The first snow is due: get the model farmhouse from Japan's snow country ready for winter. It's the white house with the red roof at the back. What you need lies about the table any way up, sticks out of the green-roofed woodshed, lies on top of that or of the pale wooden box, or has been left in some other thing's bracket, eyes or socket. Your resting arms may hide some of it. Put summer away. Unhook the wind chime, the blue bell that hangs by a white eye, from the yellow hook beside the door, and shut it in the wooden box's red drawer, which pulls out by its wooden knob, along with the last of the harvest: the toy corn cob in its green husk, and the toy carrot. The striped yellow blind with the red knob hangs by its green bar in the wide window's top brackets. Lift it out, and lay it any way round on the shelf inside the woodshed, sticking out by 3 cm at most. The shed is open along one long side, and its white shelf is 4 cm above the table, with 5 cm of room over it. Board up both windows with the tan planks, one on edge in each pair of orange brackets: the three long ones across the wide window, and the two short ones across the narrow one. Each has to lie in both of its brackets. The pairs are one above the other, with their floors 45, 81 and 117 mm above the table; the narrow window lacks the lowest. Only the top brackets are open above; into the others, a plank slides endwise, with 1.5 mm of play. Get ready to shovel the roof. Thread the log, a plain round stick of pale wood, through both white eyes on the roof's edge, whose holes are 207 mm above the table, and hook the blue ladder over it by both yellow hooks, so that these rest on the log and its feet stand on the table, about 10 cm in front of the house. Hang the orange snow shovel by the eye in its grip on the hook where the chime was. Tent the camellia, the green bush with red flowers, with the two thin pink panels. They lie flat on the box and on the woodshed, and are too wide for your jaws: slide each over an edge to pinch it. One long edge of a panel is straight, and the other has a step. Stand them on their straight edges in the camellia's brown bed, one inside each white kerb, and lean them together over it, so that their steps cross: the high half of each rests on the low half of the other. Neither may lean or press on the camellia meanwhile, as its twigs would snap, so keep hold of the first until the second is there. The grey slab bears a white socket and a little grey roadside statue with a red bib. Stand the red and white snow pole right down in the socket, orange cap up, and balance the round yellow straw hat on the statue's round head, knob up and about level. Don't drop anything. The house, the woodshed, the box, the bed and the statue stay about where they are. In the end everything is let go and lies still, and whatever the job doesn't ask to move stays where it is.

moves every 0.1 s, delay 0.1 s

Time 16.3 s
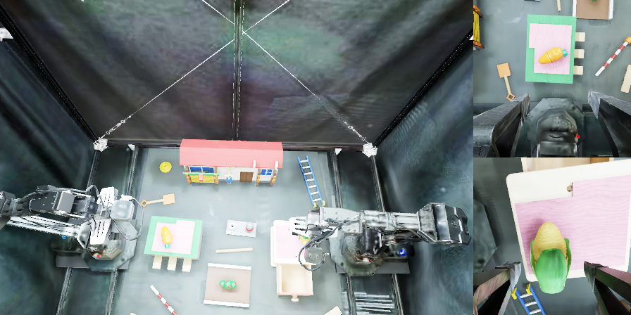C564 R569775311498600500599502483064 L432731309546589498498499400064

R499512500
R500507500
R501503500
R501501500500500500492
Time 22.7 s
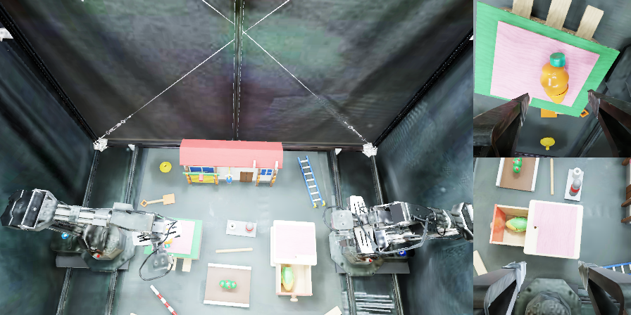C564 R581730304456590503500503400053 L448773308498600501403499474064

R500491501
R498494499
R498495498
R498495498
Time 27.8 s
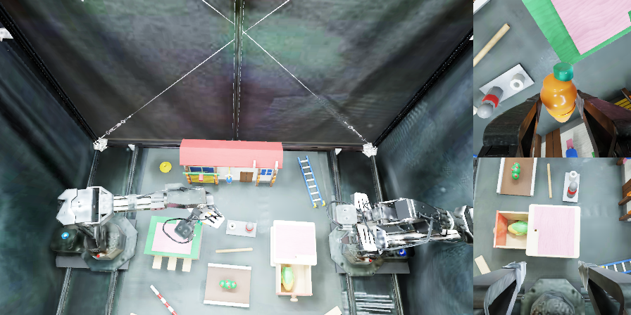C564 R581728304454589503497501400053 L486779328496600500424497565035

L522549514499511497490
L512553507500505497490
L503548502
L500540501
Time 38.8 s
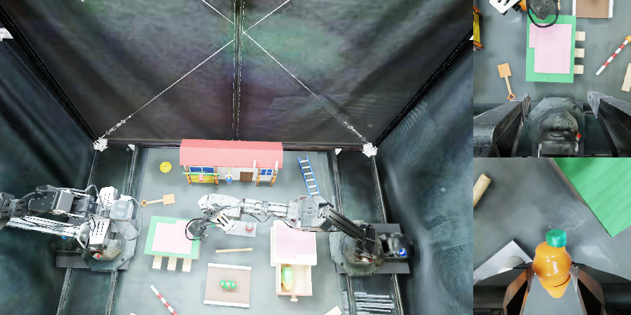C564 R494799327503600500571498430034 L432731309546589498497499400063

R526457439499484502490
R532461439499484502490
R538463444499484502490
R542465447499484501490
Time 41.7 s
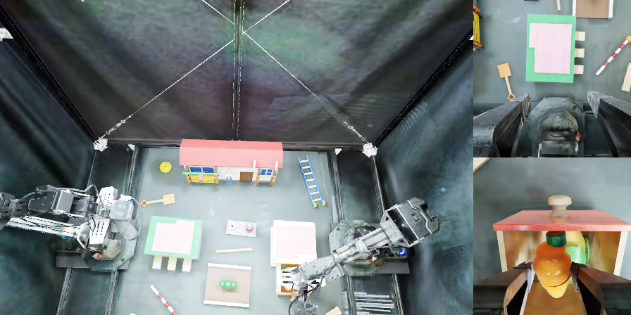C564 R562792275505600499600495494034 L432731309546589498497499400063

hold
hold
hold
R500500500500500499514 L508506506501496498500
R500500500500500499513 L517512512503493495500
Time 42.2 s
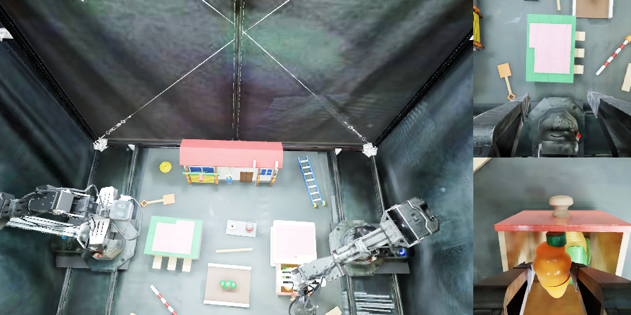C564 R562792275505600499600495494036 L432730310547588498497500400063

R499491501500500500509 L530523521505488493495
R497482501 L538531528507484491495
R497467503499504503500 L543535533508482489492
R496456505499508505500 L545536535508482488495
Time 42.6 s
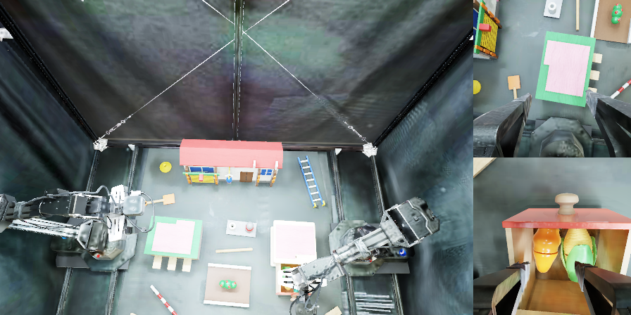C564 R563788275507600499600493493045 L444739318556582513516505401057

R501452512498519508500 L546536536509481488493
R505452518497528511500 L546536536509481488500
R508452522496533513500 L545536535510482488493
R511453524496533512500 L545535535510483488500
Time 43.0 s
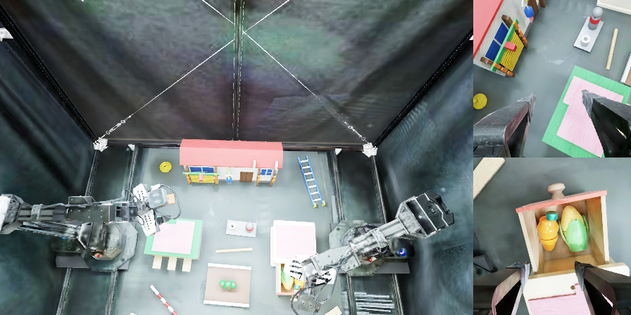C564 R565772280496600496594502465045 L461751330562571535541508409049

R513456525496533511500 L544534536510484488494
R513457525495534511500 L544533536511484489500
R512456525494534511500 L543532534512484489494
R512455525494534511500 L543532533512485490495
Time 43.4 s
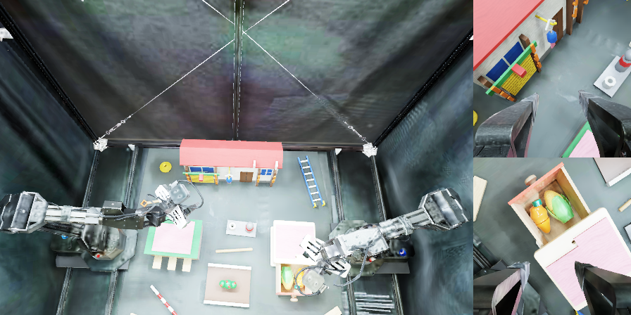C564 R571758288482598495571509430045 L477763342561557555564506423042

R510453524493534512500 L543531534512485490500
R510453524493534512500 L544527535512485489500
R510453525493534512500 L539520531511486489500
R511453524492533513500 L534515527510488490500
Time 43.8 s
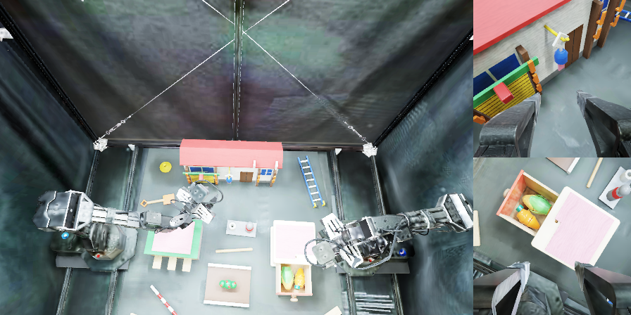C564 R577743296469595497536509407045 L491776353554544572579505438039

R509458522493529511500 L525507520508491493500
R508463520494526510500 L518502516506493494500
R504472515495519507500 L510496509504496496500
R502479511496514506500 L504492505503498497500
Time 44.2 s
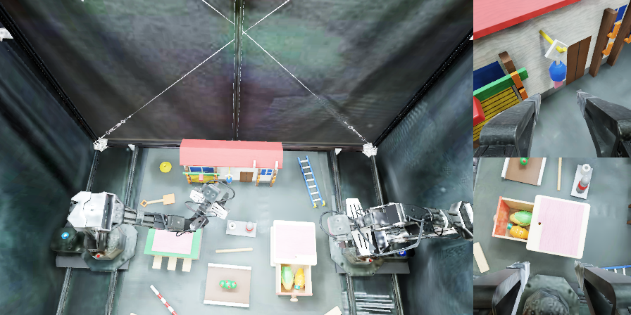C564 R580733302459591501507504400045 L498781358549538578584504445039

R499486507498508504500 L501490503502499497500
R498491504499504502500 L500490502502500497500
R497494502 L500489502502500498500
R496495502 L499490502
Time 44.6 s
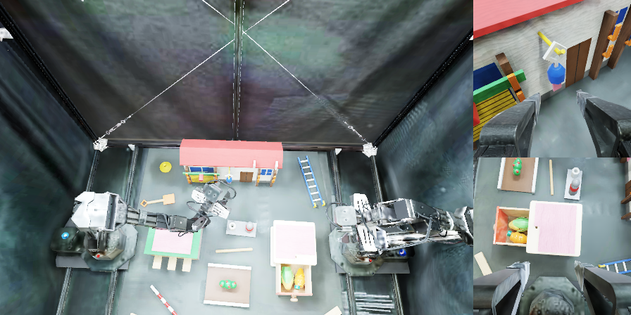C564 R582729304456590502499501400045 L499781358549537579584504446039

R496496502 L499492502
R496496502 L499492502
R496497502 L500493501
R497498501 L500496500
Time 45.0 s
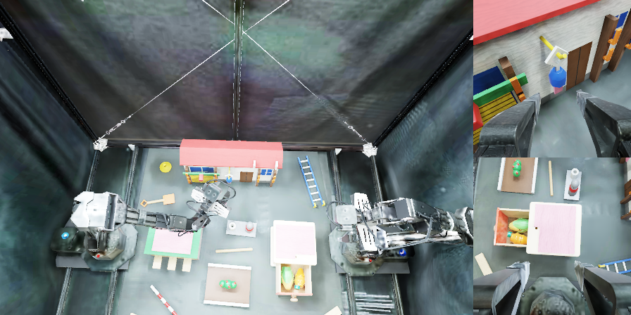C564 R581728304455589502498501400045 L499780359549535579584503446039

R498499501 L500498500
hold
hold
hold
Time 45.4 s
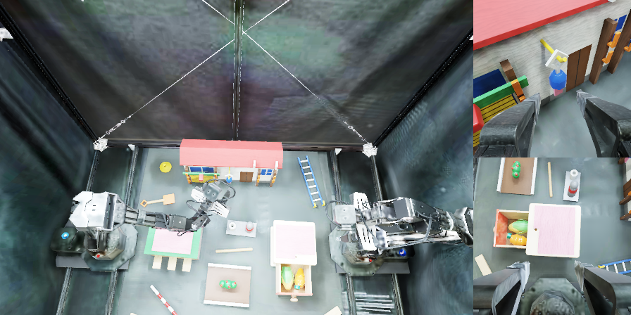C564 R581728304455589502498501400045 L499779359549535580584503446039

hold
L505503507500500498500
L510504514500500496500
L513507518500499497500
L512511517
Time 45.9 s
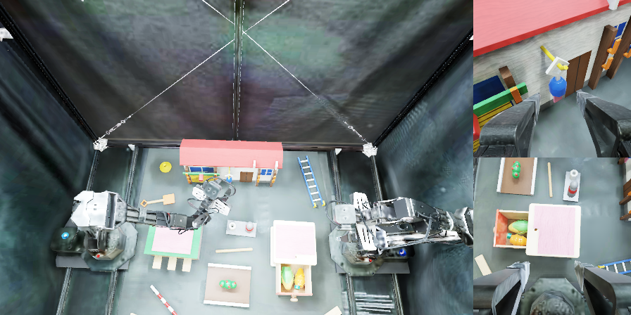C564 R581728304455589502498501400045 L501779363550533580585501447039

L510510512
L508509508
L505508504
L503507502
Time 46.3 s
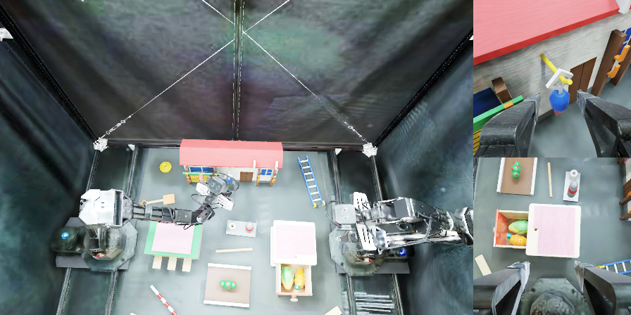C564 R581728304455589502498501400045 L503780366550533580585501447039

L503506500499500500495
L502506500499500500495
L502506500499500500490
L501504501500500500490
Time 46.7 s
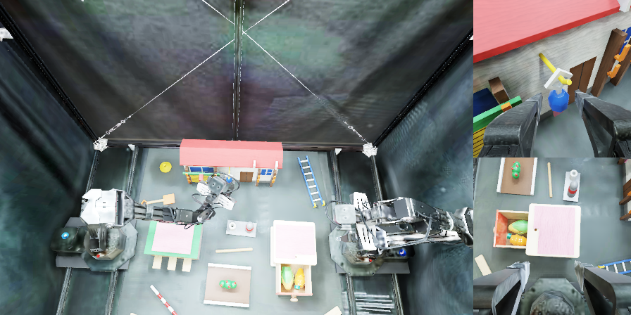C564 R581728304455589502498501400045 L503781366550533580585500447031

L501502500500500500490
L500500500500500500490
L500500500500500500490
L500500500500500500490
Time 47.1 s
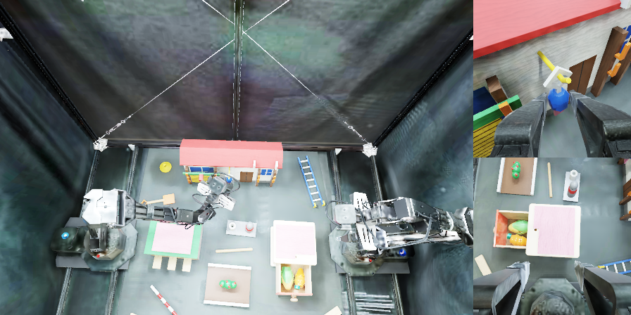C564 R581728304455589502498501400045 L504781366550533580585500447023

L500500500500500500495
L500500500500500500495
L500500500500500500495
L500500500500500500505
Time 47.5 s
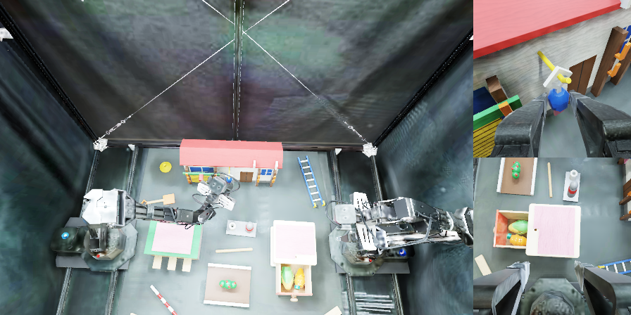C564 R581728304455589502498501400045 L504781366550533580585500447023

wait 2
L500497500
L500493500
L500492498
L500491498
L500489495
L500487492
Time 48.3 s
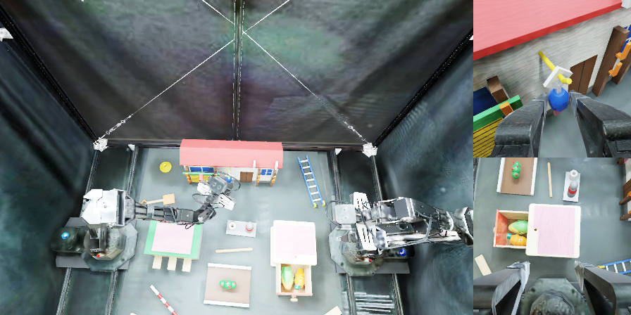C564 R581728304455589502498501400045 L503781366549534580585501447023

L501486488
L502486486
L502486484
L501487484
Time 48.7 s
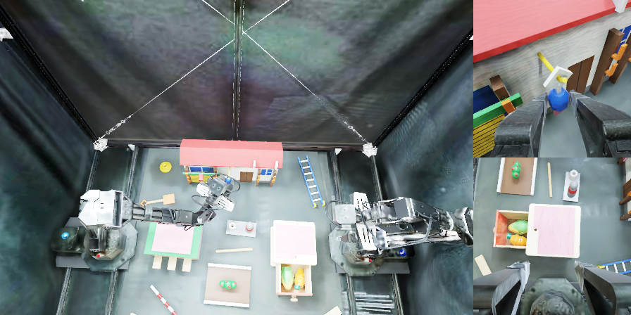C564 R581728304455589502498501400045 L503779363549534580585501447023

L501488484
L501490484
L500491484
L500491485
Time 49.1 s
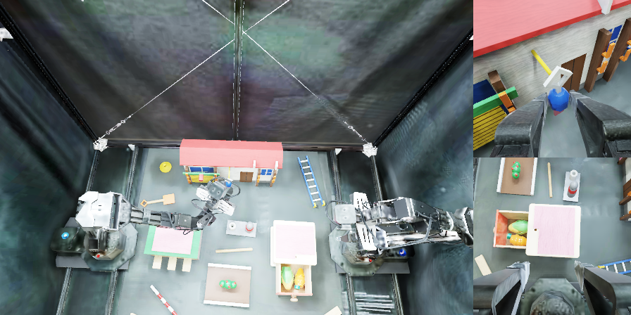C564 R581728304455589502498501400045 L503778359549534580585501447023

L500493490
L500494493
L499494496
L500494496
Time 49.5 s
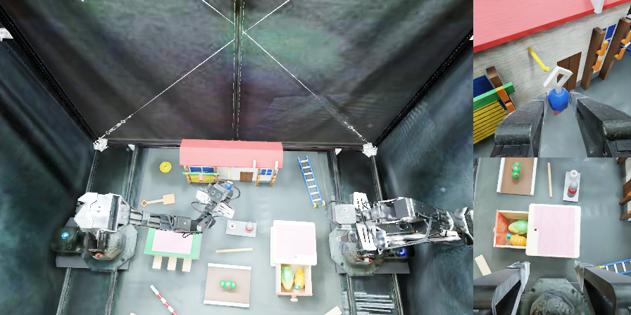C564 R581728304455589502498501400045 L503777358549534580585501448023

L500494496
L500494496
L500496497
L499498498
hold
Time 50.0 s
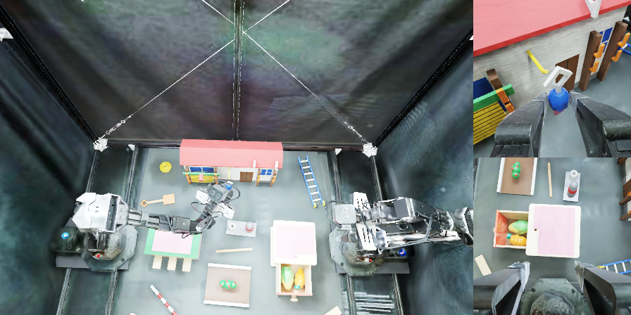C564 R581728304455589502498501400045 L503776357550533580585500447023

hold
hold
hold
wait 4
L505499496503502506500
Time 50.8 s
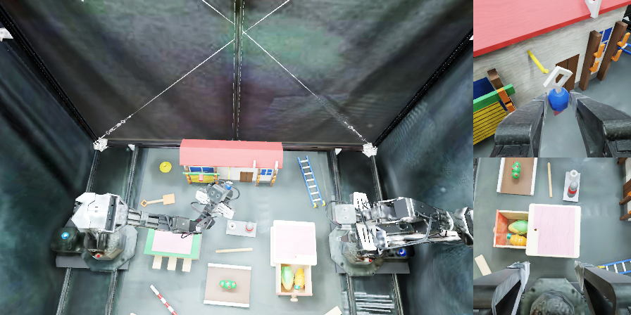C564 R581728304455589502498501400045 L503776357550533580585500447023

L510498493506503511500
L519496487509505519500
L525497483510507525500
L528498481510509528500
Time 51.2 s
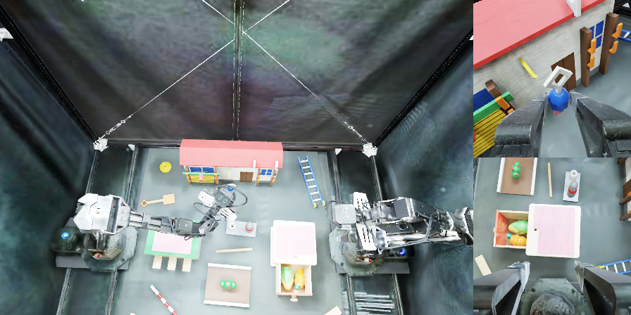C564 R581728304455589502498501400045 L507774353548535580578526442023

L529497480510510529500
L529498481509511529500
L529498480508512528500
L529498480507513528500
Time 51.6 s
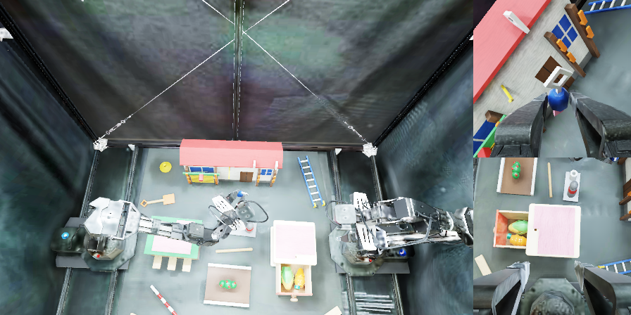C564 R581728304455589502498501400045 L517772346545542579551560438023

L529496480506514527500
L529497480505516527500
L529497480505517526500
L529496481504518525500
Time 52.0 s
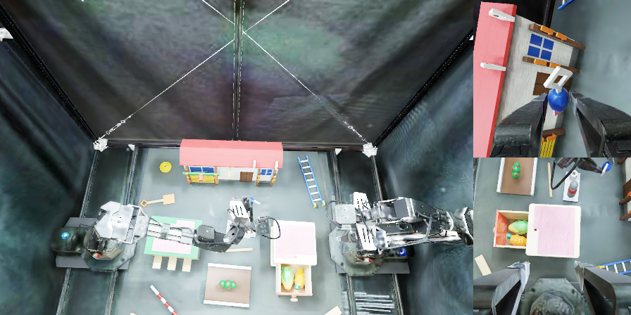C564 R581728304455589502498501400045 L526771340544551574511579439023

L529496480504520524500
L528497478504521522500
L527498476503522521500
L526500471503524521500
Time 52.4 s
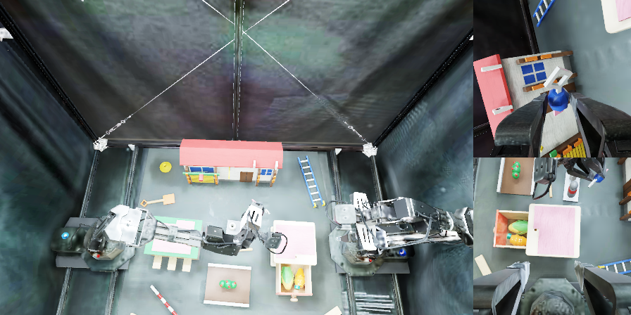C564 R581728304455589502498501400045 L534770333544560566468580449023

L525501468503525520500
L524502463504526519500
L523503461504526518500
L523503459504527516500
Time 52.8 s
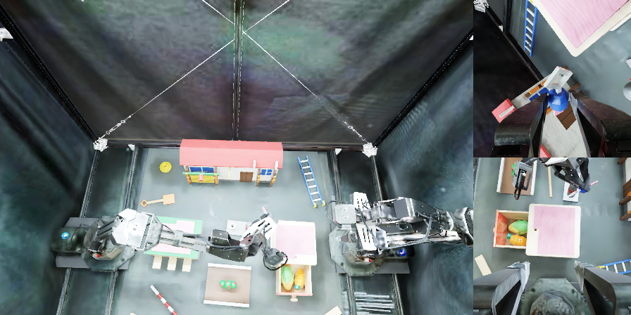C564 R581728304455589502498501400045 L540771321546569556433568471023

L522504459504528515500
L522503460504529514500
L522502460504529513500
L522503460505530511500
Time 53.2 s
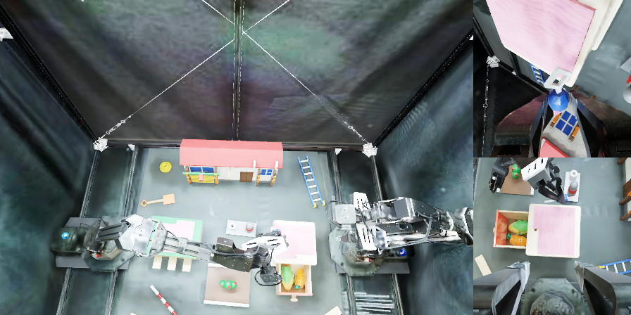C564 R581728304455589502498501400045 L546773308549575544415552505023

L521502460505530510500
L521502459505531509500
L521502460505531508500
L521501461506532506500
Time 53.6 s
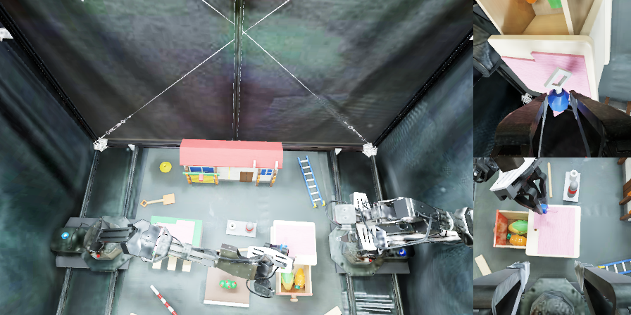C564 R581728304455589502498501400045 L552775295552580531418537543023

L521501461506532505500
L521500461506532504500
L520501460506532503500
L518504463506530502500
